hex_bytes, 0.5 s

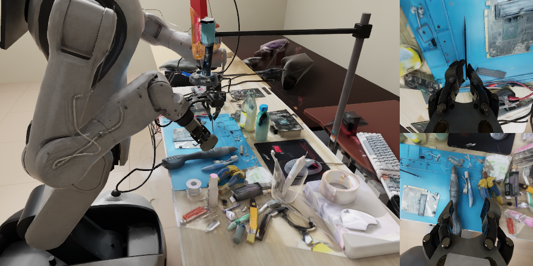R 26 505 803, 59 78 20, 33 0 -95, 66. L 50 581 1091, 0 92 -39, -100 0 2, 4. Camera 618, 0 51 86, 100 0 0

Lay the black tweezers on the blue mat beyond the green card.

8008008008008008007418947CE8827DF7FD85BFFF
